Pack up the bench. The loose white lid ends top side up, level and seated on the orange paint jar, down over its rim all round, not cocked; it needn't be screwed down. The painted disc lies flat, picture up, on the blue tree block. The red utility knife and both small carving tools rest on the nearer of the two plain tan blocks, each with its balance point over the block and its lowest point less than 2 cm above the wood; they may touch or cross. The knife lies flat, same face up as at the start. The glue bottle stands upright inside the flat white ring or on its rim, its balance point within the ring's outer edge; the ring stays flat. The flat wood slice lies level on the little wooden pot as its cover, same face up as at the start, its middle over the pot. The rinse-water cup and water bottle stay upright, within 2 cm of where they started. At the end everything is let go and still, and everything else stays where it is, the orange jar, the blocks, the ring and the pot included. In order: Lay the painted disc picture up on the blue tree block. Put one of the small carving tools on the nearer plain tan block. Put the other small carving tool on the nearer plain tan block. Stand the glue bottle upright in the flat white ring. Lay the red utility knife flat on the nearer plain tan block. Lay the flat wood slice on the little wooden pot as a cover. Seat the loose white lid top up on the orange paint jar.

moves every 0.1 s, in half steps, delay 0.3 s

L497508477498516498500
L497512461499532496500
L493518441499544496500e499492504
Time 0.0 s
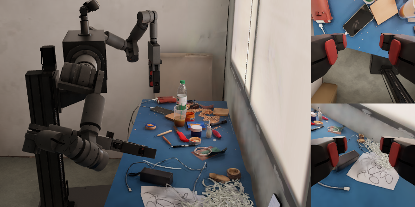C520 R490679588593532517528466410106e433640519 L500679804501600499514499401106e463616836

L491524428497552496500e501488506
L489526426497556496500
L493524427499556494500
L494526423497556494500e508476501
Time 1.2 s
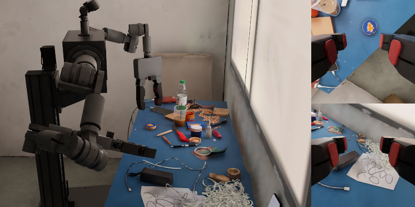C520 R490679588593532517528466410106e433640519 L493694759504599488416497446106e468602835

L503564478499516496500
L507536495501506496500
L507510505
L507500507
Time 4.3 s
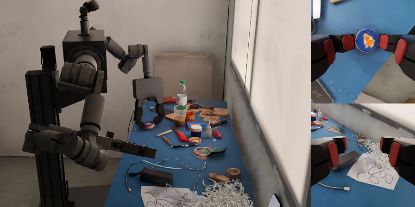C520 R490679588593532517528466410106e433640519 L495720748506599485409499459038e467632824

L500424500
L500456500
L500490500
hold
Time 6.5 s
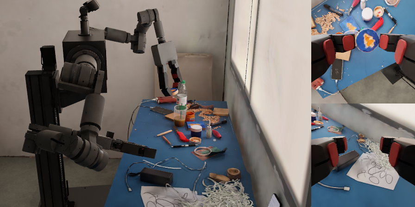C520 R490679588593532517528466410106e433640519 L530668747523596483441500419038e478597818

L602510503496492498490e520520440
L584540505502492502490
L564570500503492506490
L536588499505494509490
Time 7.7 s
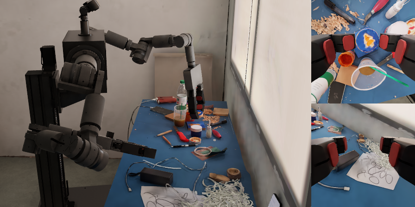C520 R490679588593532517528466410106e433640519 L564705749515599492453500412038e485607785

L500508500
hold
hold
hold
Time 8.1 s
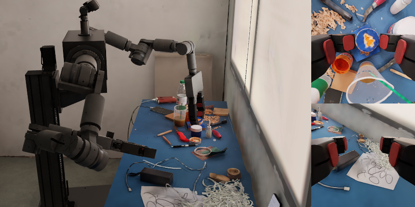C520 R490679588593532517528466410106e433640519 L564713748514599492453499412038e485608781

hold
R529504514511494507500 L498498500500500500540
R559508530521486513500 L498494500500500500540
R580510540528482518500 L498494500502498500540
R595510542534480520500 L500492500500498500519
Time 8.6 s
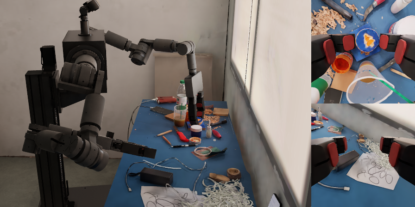C520 R491680589593533519529468410106e435636517 L564713748513599492453499412038e485607781

R599512545532476520500 L500486502500500500524
R602510551532476518500 L499480496500502500506
R598518557530472520500e371398502 L500464500
R593524560526466519500e437484500 L500450500
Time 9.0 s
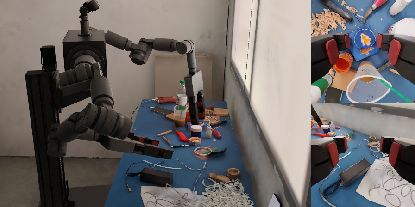C520 R507682599584538539545494411106e448606509 L564712748514599493453500411090e485606781

R588528570520462517500e510538497 L500436500498500498507
R578536584516458514500 L500430500497500494505
R566536599513454508500e592590504 L498414500495502489507
R548538615510450503500e611598516 L496404503495504489505
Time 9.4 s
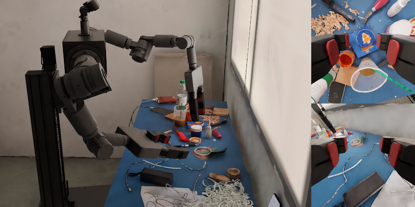C520 R522684612569537562560520422106e434586508 L564703748514599492453500412095e485603782

R525534622502448496500e615592529 L491396505492502487500
R497524619499452490500 L487394506492502487500
R482518613498456486500 L457418507494480497500e497506512
R474516612496458485500 L427440503497458508500e503506480
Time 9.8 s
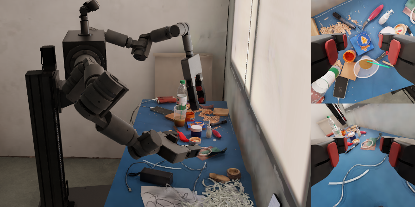C520 R534691631545534583579528445106e450601510 L564684748521597488451500413105e485602790

R472518607496460483500 L417466500500450516500
R470516609496458483500 L415486501503446523500
R470518607494458483500 L418492498503446523500
R470518607494458483500 L420494494501446522500
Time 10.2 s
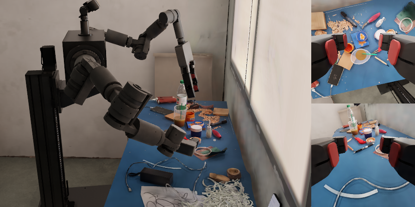C520 R531695655520532593595519473106e470613520 L553668749523597489469497405105e485602793

R470524607496460485500 L427500489497446524500
R471530601496462485500 L436506484495446524500
R478544576497472490500e554524612 L442512479493446523500
R481556552499480492500e532530597 L445516473491446523500
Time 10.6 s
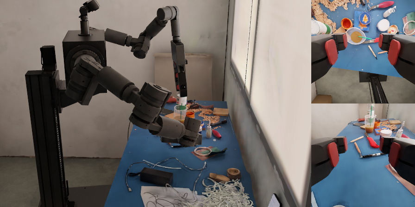C520 R525700677495535593600507503106e488620538 L536667748509600497511496401105e485599784

R491534525499490496500 L452520468489446523500e501510510
R493510507 L456524464487448523500e501518522
L463528459485448520500
L467532458483446522500
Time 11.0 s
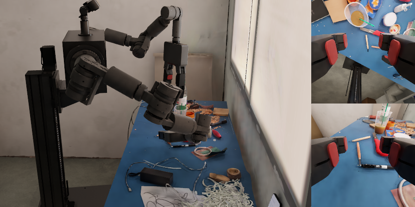C520 R522708692481538591598499521106e498625558 L525669742494599491550495414105e485600781

L472528464486456518500
L478526469488462515500e494544533
L488514484495480507500e496522530
L495504495
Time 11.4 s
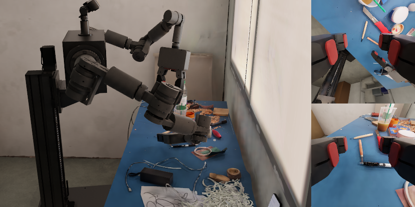C520 R521710692480539590597499522106e498626560 L517675734485596476580498440105e485607784

hold
hold
hold
hold
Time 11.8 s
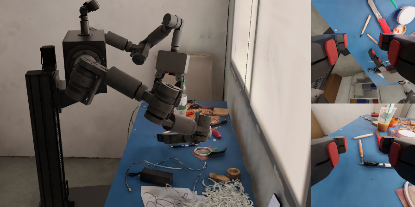C520 R521710692480539590597499522106e498626560 L514678731483594471587501451105e484612788

R490506519500500502460
R477512539500500502460
R487526527500500500486
R495538507500500500479
R498536500500500500494
R498524500500500500507
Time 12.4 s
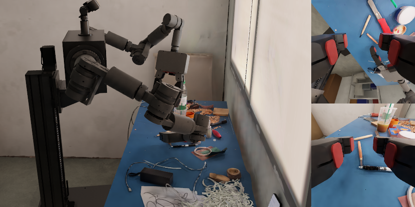C520 R520710697480538590598500521061e498627562 L514678731483594471587501451105e484612788

R498518498
R498512500
R498508500500498500460
R500504500500498500460
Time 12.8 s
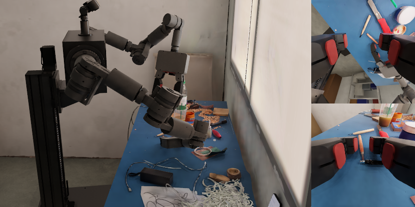C520 R519718696480539590598501521046e498631565 L514678731483594471587501451105e484612788

R500502500500500500494
hold
hold
hold
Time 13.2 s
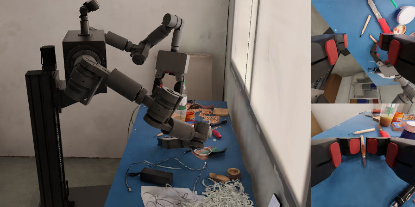C520 R519719696480538590598501522002e498632567 L514678731483594471587501451105e484612788

hold
hold
hold
hold
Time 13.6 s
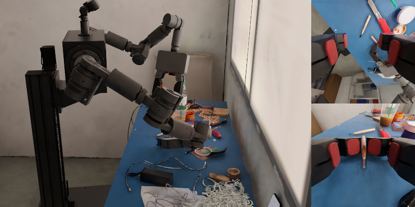C520 R518719696479538590598501522002e498632566 L514678731483594471587500451105e484612788

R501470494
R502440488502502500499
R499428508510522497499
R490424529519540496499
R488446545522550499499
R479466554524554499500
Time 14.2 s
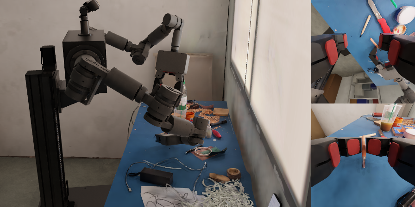C520 R518710697482536592598499519002e496630560 L514678731483594471587500451105e484612788

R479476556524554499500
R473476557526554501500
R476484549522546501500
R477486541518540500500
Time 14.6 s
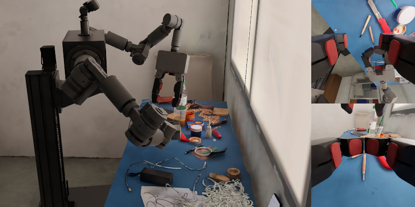C520 R513698707516519597599495484001e477642544 L514678731483594471587500451105e484612788

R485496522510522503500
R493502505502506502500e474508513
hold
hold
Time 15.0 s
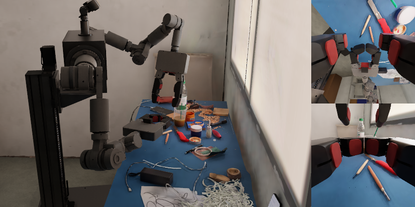C520 R508694718545505589589500455001e438670555 L514678731483594471587500451105e484612788

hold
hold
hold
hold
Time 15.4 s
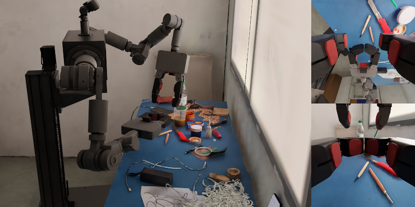C520 R508692719546503588589499454001e436671556 L514678731483594471587500451105e484612788

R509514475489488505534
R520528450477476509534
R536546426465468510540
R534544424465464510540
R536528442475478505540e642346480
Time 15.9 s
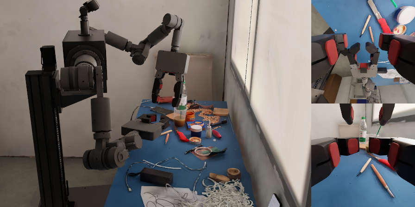C520 R507696716540510591592500460021e446664551 L514678731483594471587500451105e484612788

R530530457482484502537e588388507
R519548460481482506523
R511528477490488503506
R503504494
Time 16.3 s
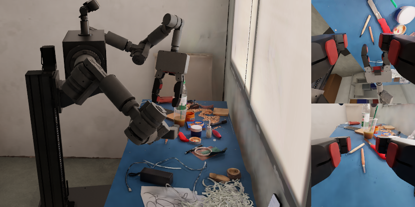C520 R516704702522532592597499478091e483634540 L514678731483594471587500451105e484612788

R500500500
hold
hold
hold
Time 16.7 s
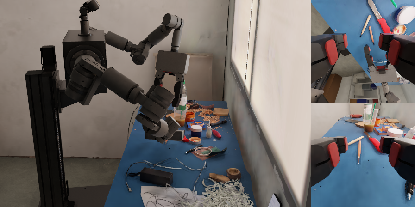C520 R518709698515538591599500484106e491623543 L514678731483594471587500451105e484612788

R488506517498502500460
R476512533498504500460
R483528522500502500480
R495542505500500500484
R498536500500500500507
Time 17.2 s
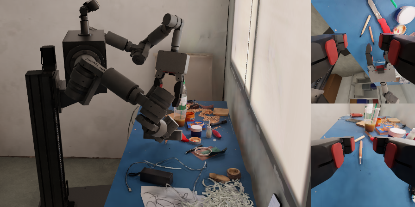C520 R516710700516538591599499483063e491625544 L514678731483594471587500451105e484612788

R498526500
R498518500
R500512500
R500506500500500500460
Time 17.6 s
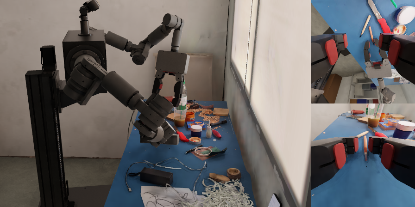C520 R513717702516539591599500483042e489632546 L514678731483594471587500451105e484612788

R500502500500500500460
R500502500500500500492
hold
hold
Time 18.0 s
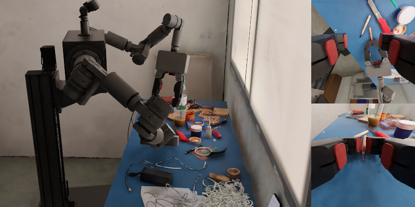C520 R513718702516538591599500483009e488633547 L514678731483594471587500451105e484612788

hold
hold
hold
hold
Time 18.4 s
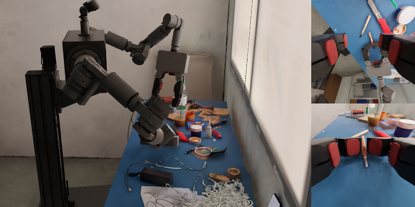C520 R513718702516538591599500483001e488633546 L514678731483594471587500451105e484612788

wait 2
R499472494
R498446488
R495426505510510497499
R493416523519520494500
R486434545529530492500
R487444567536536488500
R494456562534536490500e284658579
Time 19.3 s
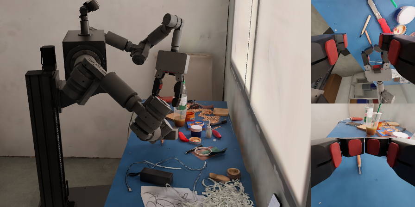C520 R513705704521532592598498479000e481636543 L514678731483594471587500451105e484612788

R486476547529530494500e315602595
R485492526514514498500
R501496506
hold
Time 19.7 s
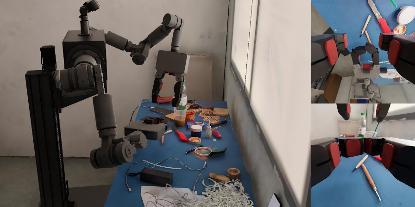C520 R508695716542509590591498458001e447666550 L514678731483594471587500451105e484612788

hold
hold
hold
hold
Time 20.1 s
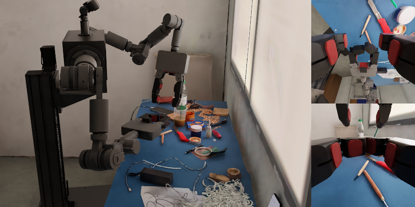C520 R508693719546504588589499454000e437671556 L514678731483594471587500451105e484612788

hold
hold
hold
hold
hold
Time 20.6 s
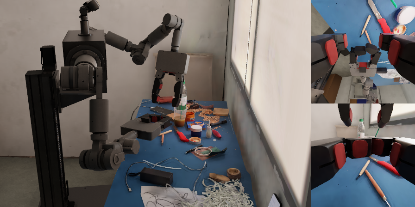C520 R507693719546504589589499454000e437671556 L514678731483594471587500451105e484612788

hold
hold
hold
hold
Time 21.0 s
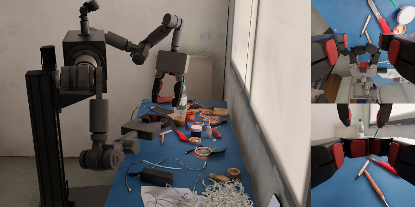C520 R508693719546504589589499454001e437671556 L514678731483594471587500451105e484612788

hold
hold
hold
hold
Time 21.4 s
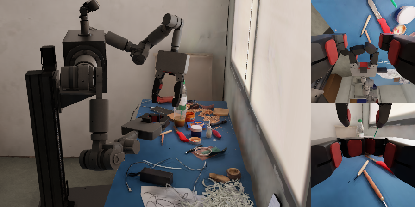C520 R508693719546504589589499454001e437671556 L514678731483594471587500451105e484612788

hold
hold
hold
hold
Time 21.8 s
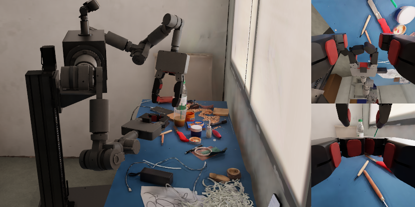C520 R508693719546504589589499454000e437671556 L514678731483594471587500451105e484612788

hold
hold
hold
hold
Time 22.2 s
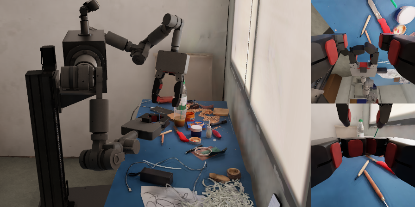C520 R508693719546504589589499454000e437671556 L514678731483594471587500451105e484612788

hold
hold
hold
hold
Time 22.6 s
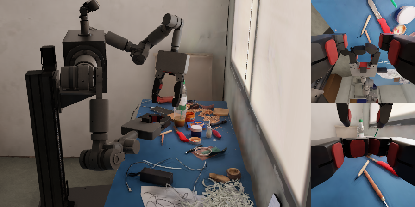C520 R508693719546504589589499454000e437671556 L514678731483594471587500451105e484612788

hold
hold
hold
hold
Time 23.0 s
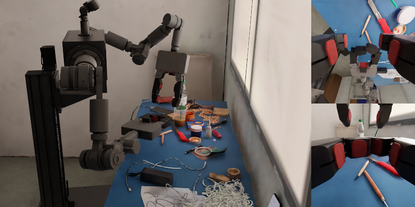C520 R508693719546504589589499454000e437671556 L514678731483594471587500451105e484612788

hold
hold
hold
hold
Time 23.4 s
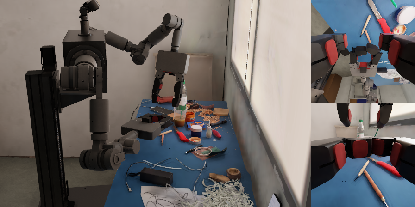C520 R508693719546504589589499454001e437671556 L514678731483594471587500451105e484612788

hold
hold
hold
hold
